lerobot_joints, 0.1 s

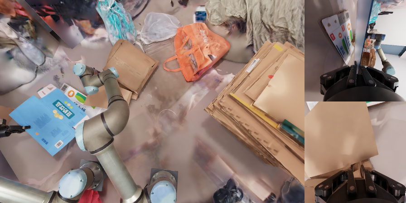R joints 123 -24 58 -128 -105 70, 666 286 83, 20 -16 -97, 61 79 0, 30. L joints 158 -28 60 -55 -128 252, 239 715 189, 30 -91 -29, 17 -25 95, 6. Camera 241 -193 1255, 23 8 -97, 10 -99 -6
{"right_j1.pos": 122.5, "right_j2.pos": -24.3, "right_j3.pos": 57.5, "right_j4.pos": -128.4, "right_j5.pos": -104.6, "right_j6.pos": 70.5, "right_grip.pos": 34, "left_j1.pos": 157.7, "left_j2.pos": -27.6, "left_j3.pos": 59.9, "left_j4.pos": -55.0, "left_j5.pos": -128.4, "left_j6.pos": 251.8, "left_grip.pos": 6}

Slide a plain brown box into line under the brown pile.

{"right_j1.pos": 123.0, "right_j2.pos": -26.3, "right_j3.pos": 57.7, "right_j4.pos": -126.3, "right_j5.pos": -104.6, "right_j6.pos": 73.7, "right_grip.pos": 36, "left_j1.pos": 157.7, "left_j2.pos": -27.6, "left_j3.pos": 59.9, "left_j4.pos": -55.0, "left_j5.pos": -128.4, "left_j6.pos": 251.8, "left_grip.pos": 0}
